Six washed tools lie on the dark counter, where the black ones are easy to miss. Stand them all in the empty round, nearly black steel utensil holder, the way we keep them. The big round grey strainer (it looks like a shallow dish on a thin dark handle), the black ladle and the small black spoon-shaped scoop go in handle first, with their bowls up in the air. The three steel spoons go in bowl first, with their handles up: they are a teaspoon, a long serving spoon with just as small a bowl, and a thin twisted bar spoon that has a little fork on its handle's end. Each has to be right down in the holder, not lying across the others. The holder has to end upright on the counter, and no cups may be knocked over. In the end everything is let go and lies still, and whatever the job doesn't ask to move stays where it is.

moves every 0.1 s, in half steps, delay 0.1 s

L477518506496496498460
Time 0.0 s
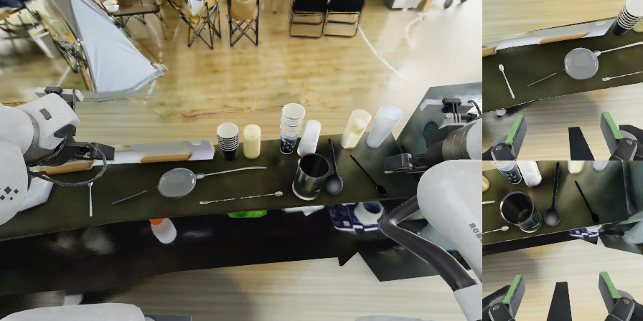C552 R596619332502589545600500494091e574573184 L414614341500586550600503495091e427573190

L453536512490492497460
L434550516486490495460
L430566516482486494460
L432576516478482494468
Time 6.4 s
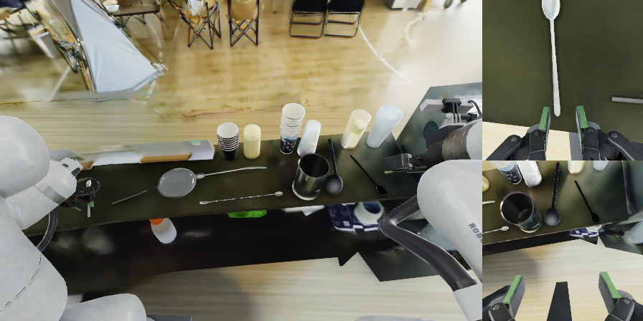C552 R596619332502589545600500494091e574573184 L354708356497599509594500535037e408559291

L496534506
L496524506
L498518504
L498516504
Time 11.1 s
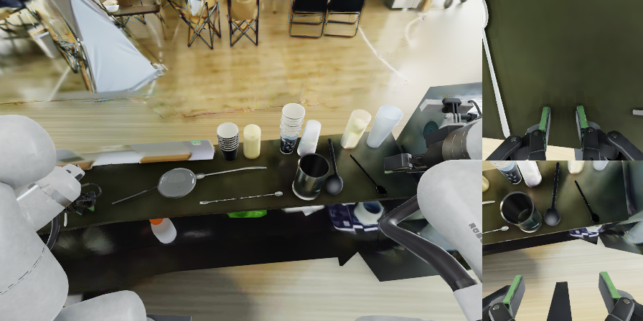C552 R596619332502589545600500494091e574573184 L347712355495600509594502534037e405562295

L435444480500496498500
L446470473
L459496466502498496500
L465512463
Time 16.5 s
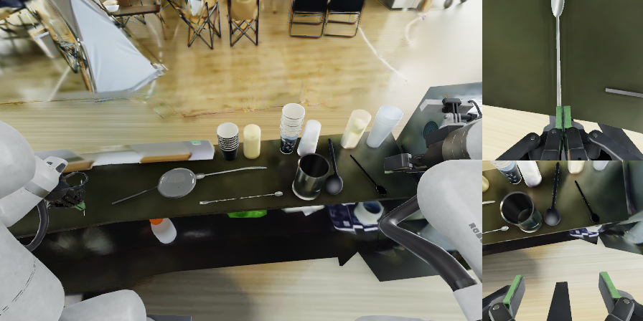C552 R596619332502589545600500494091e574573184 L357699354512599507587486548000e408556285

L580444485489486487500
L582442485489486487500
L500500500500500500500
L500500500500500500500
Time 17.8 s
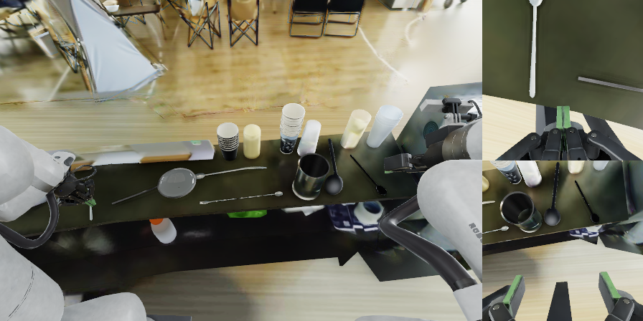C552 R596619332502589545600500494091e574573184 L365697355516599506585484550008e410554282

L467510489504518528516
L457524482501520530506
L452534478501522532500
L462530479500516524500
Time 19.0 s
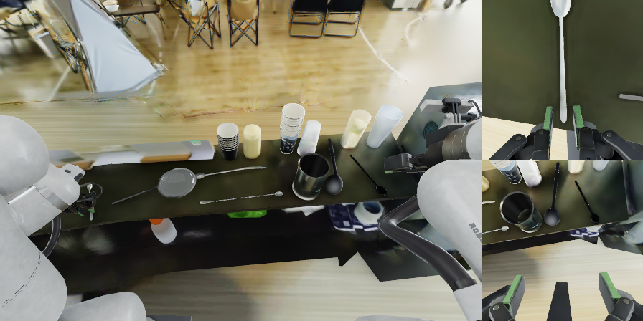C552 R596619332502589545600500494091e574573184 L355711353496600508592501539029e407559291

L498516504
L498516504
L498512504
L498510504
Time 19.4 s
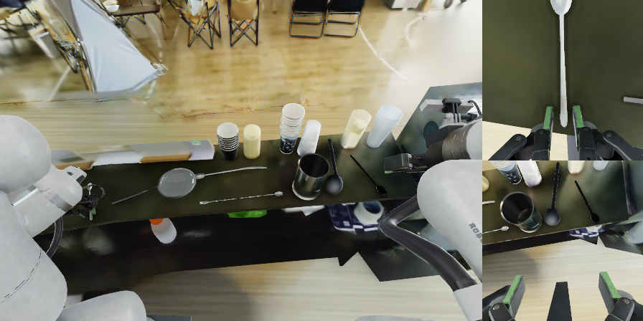C552 R596619332502589545600500494091e574573184 L355713353496600508592501539029e407560293

L498508504
L498506504
L498506504
L498504504
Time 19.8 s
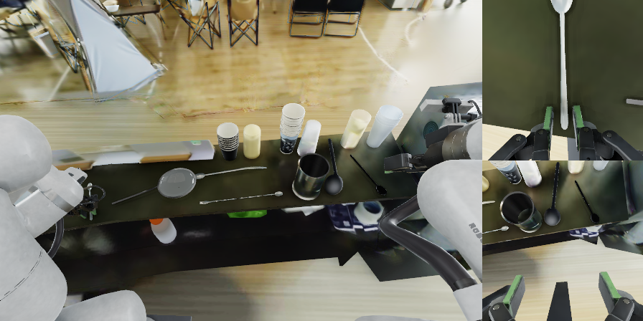C552 R596619332502589545600500494091e574573184 L355714353496600508592501539029e406561294

L500502504
L500502504
L500500504
L500500504
L500500504
L500500504
L500500504
hold
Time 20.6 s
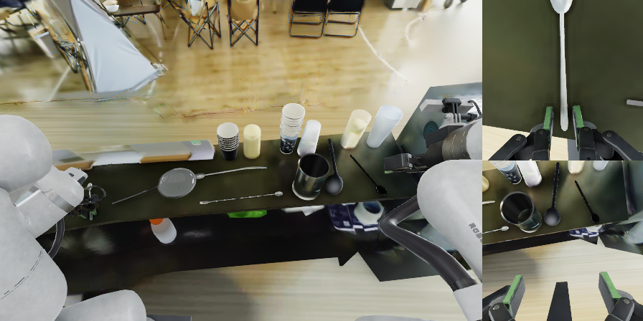C552 R596619332502589545600500494091e574573184 L355714353496600509592501539029e406561294

hold
hold
hold
hold
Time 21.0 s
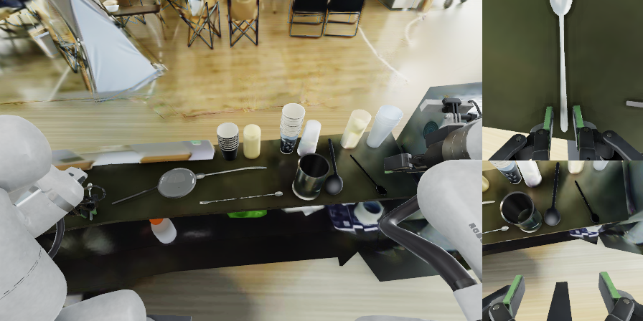C552 R596619332502589545600500494091e574573184 L355714353496600509592500539029e406561294

L500504500
L500506500
L500506500
hold
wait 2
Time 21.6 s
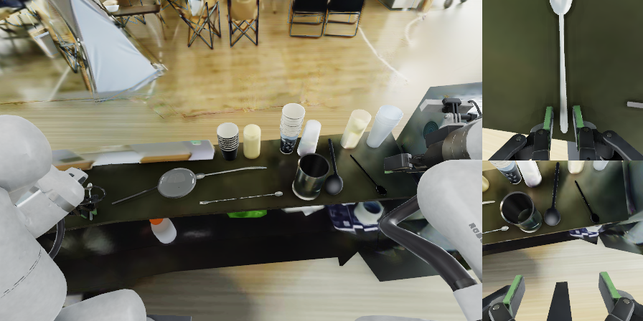C552 R596619332502589545600500494091e574573184 L355715353496600509592500539029e405562294

L500502500500500500472
L500502500500500500472
L500502498500500500474
L498502496500500500485
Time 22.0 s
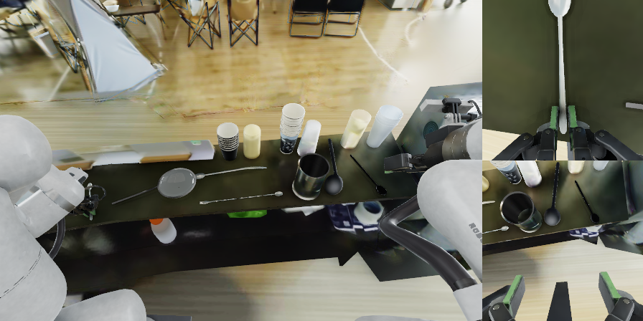C552 R596619332502589545600500494091e574573184 L355715354496599509592500539009e405562294

L498502496500500500492
L498502496498500500492
L500502496498500500492
L500502496
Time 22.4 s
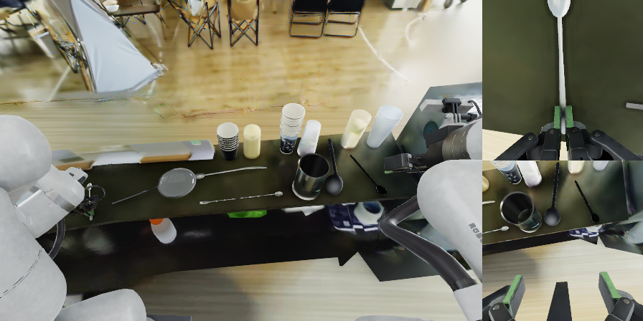C552 R596619332502589545600500494091e574573184 L355715354496599509592500539008e405562294

L500502496
L500502496
L500502496
L500502496
L500502496
L500502496
L500502496
L500502496
L500502496
L500502496
L502502496
L502502496
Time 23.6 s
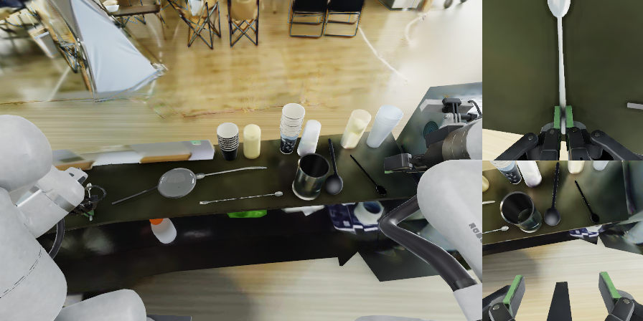C552 R596619332502589545600500494091e574573184 L354715354496599509592501538008e405562294

L502502496
L502502498
L502502498
L502502498
L504498498
L504494498
L504486498
L506478501
L508468503
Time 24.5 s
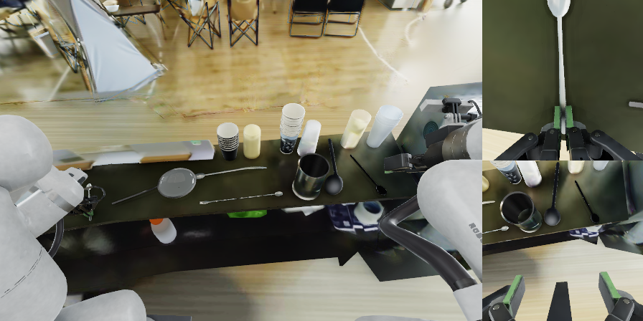C552 R596619332502589545600500494091e574573184 L354715353495600508593501537008e406562294

L509458507
L509460507
L509462509
L509468507
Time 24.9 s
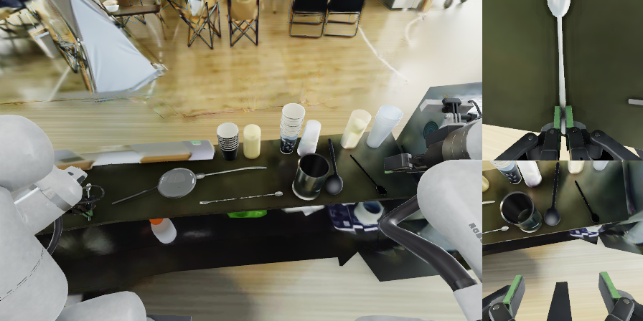C552 R596619332502589545600500494091e574573184 L354713353496600507593502537008e407561294

L509472507
L509474507
L509474507
L507474507
L508474505
L508476505
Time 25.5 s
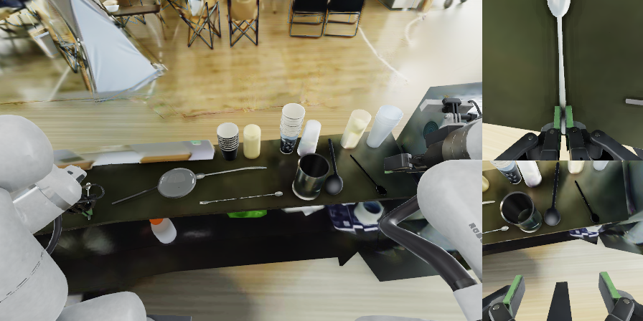C552 R596619332502589545600500494091e574573184 L354712353496600507593501538008e407561293

L508478503
L508482501
L508482501
L506484501
L506484501
L506484501
L506484501
L506484501
L508484499
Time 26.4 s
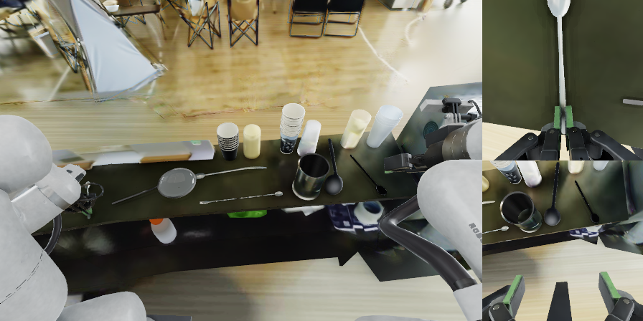C552 R596619332502589545600500494091e574573184 L354711354496600508592501538008e407560292

L506488499
L506492497
L504496496
L502500496
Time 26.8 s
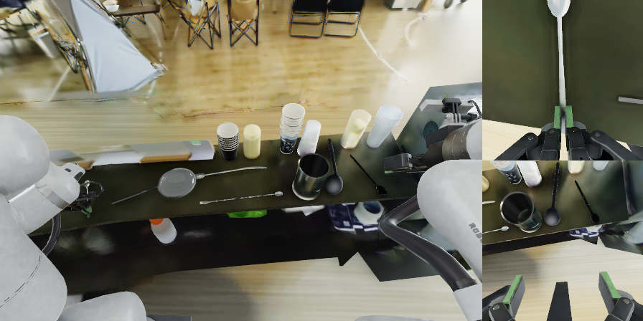C552 R596619332502589545600500494091e574573184 L355709354496600509592500538008e408559291

hold
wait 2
L532464505501494494492
L561430511499490486492
L599408520498484478492
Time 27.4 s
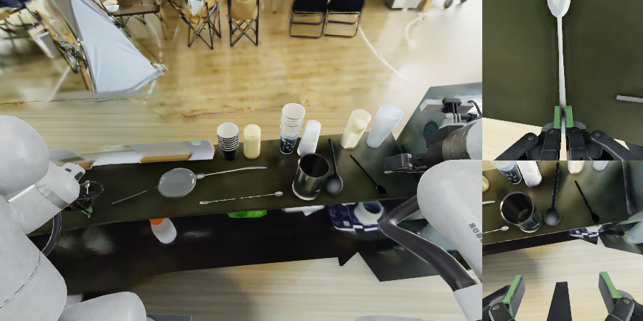C552 R596619332502589545600500494091e574573184 L358708354498600507591499541008e409557288

L622396524496478474492
L619410520496480476492
L607428513496482480492
L595444510498484482492
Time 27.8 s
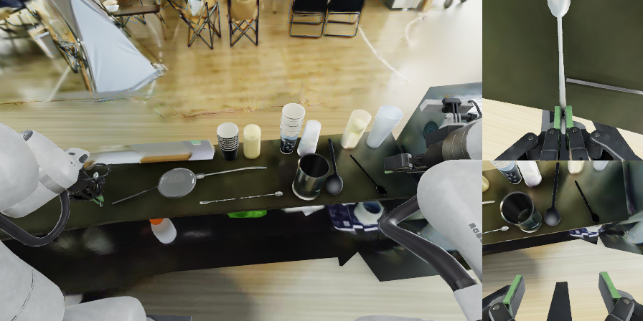C552 R596619332502589545600500494091e574573184 L375693358511599505586488549008e414552279

L566466508497488488492
L567468512497490490492
L573468516497490488492
L585462519497488486492
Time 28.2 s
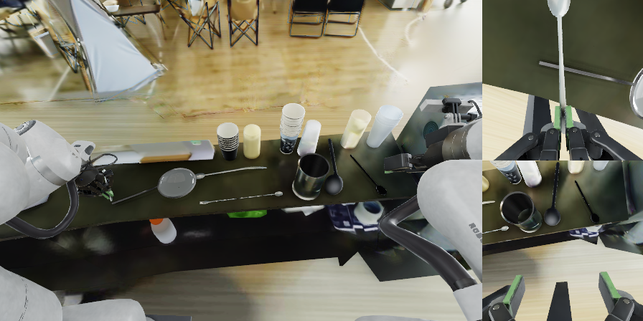C552 R596619332502589545600500494091e574573184 L384689359516599503583484554008e416550274

L569468520501490490492
L572464522501490488492
L578464523501488488492
L590460524499488484492
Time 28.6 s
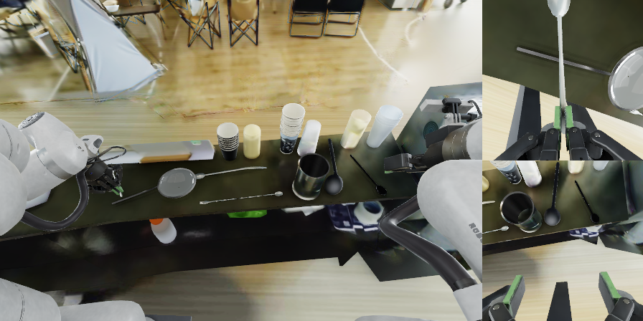C552 R596619332502589545600500494091e574573184 L396683360521598501579482558008e418549270

L576468523501490488492
L578466525501490486492
L580466525501488486492
L590462526499488486492
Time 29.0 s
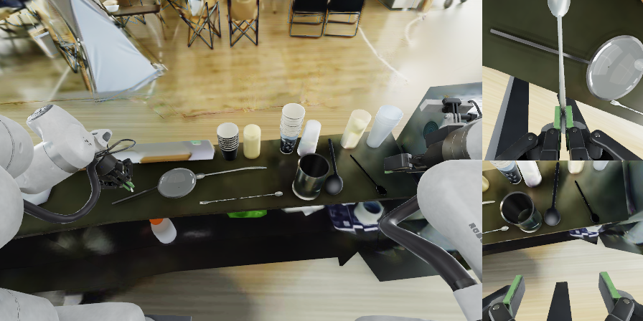C552 R596619332502589545600500494091e574573184 L407679361526597501576479562008e420548267

L574468526501490488492
L578466527501490488492
L582464529499490486492
L592460530499488484492
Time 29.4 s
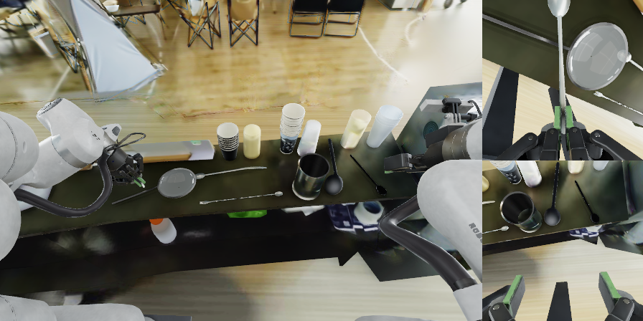C552 R596619332502589545600500494091e574573184 L418675362530595500572477566008e421547264

L576466531499490488492
L580466531499490488492
L584464531499490486492
L593460534499490484492
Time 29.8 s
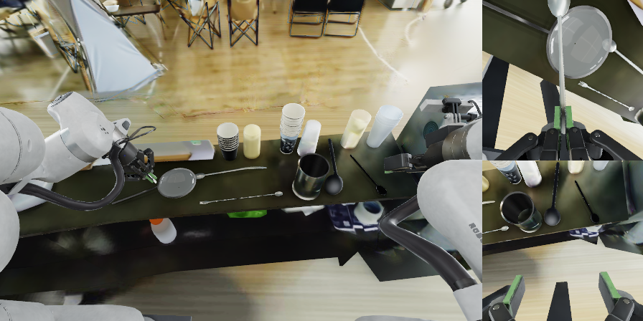C552 R596619332502589545600500494091e574573184 L429670364534594499568476569008e422547262

L578468533501492488492
L580466531499490488492
L586466531499490486492
L596460532497490484492
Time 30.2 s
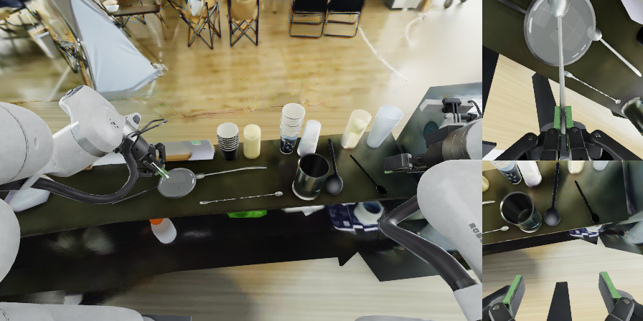C552 R596619332502589545600500494091e574573184 L440666365538592498565474572008e424547262

L580468531499492488492
L582466531499492488492
L586466531497490486492
L598462532497488484492
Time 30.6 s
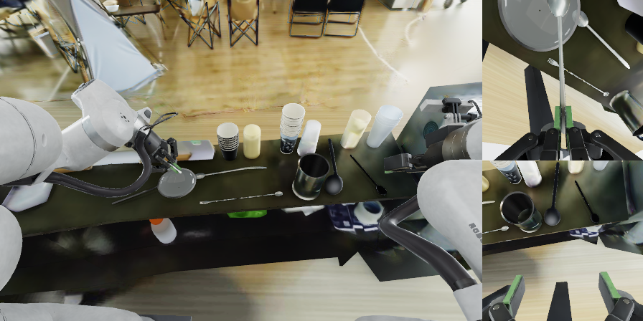C552 R596619332502589545600500494091e574573184 L451662367542591497561474575008e425547261

L582468529499490486492
L584468529499492486492
L588466530497492486492
L598464530495490486492
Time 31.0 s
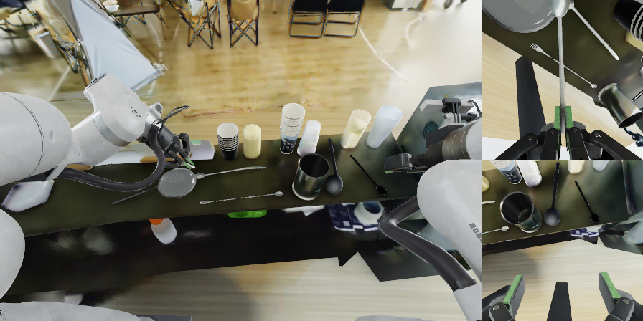C552 R596619332502589545600500494091e574573184 L462658368547588497557472577008e426547261

L582470531497492488492
L586472531497492486492
L590472532495490486492
L601470535495490484492
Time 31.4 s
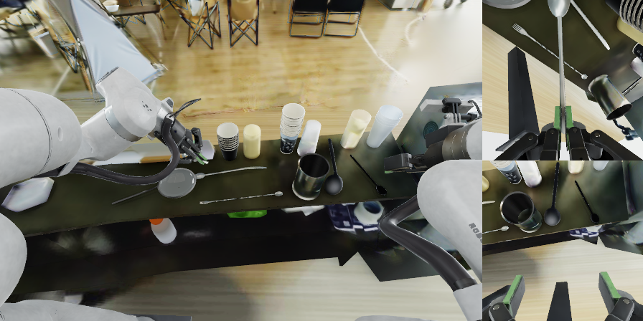C552 R596619332502589545600500494091e574573184 L472654369550587497554472579008e427547261

L585478533495492486492
L589478534495492486492
L591478534493492485492
L603474537493490483492
